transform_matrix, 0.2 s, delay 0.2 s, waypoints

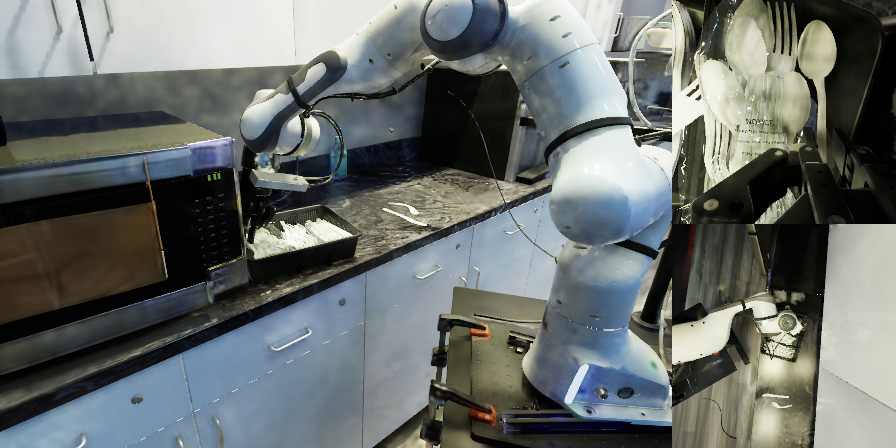R 687 -167 79, 17 25 -95, 54 78 30, 20. Camera 231 620 502, 26 -88 -40, -96 -28 -1
matrix: -0.823 0.543 0.168 0.687 0.569 0.784 0.250 -0.167 0.004 0.301 -0.954 0.079; gripper: 0.020

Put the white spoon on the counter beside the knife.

matrix: -0.821 0.548 0.161 0.688 0.571 0.787 0.232 -0.166 0.001 0.283 -0.959 0.079; gripper: 0.017
